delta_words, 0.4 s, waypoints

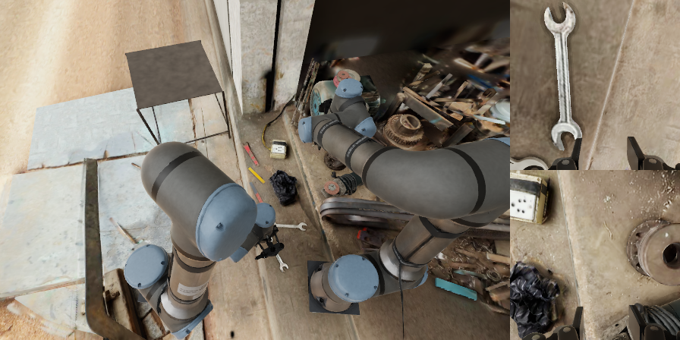R 300 883 624, 0 100 0, 100 0 7, 45. L 39 1068 283, 0 100 -1, -89 0 -45, 44. Camera 1073, 1 87 50, 100 -2 0

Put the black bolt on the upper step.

R right 0 close 1 L left 130 down 21 away 93 tipnear 5 cw 1 tipleft 8 open 1
